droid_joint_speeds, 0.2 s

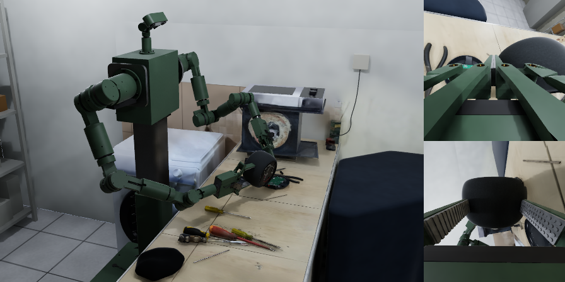R joints 118 -78 28 55 -10 33 -38, 513 -35 126, 45 89 -2, -22 8 -97, 85. L joints -107 -98 124 -103 -10 78 -28, 574 116 139, 49 -50 -72, -28 -87 41, 0. Camera 951 -1736 920, -32 88 -34, 94 35 0

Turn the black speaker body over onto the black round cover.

[-0.03, -0.04, 0.00, 0.09, 0.07, -0.20, 0.19, 0.00, -0.05, 0.03, -0.05, 0.04, -0.06, 0.03, 0.02, 1.00]
